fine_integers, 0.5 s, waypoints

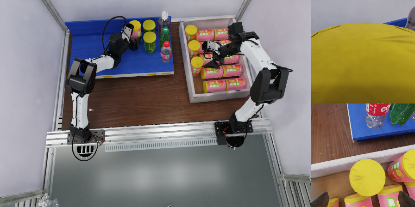R 344 -264 167, 12 68 -73, 99 -17 0, 90. L 556 103 122, 78 -57 -25, -59 -81 2, 68. Camera -181 21 1031, 32 -1 -95, -6 -100 -1
34398,-26351,16692,-19491,-16404,-7782,8967,55587,10298,12196,21089,-6710,16245,6783

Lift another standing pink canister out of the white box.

34816,-26015,15525,-19216,-16330,-7898,8966,56820,10941,13879,20549,-6350,17278,5766
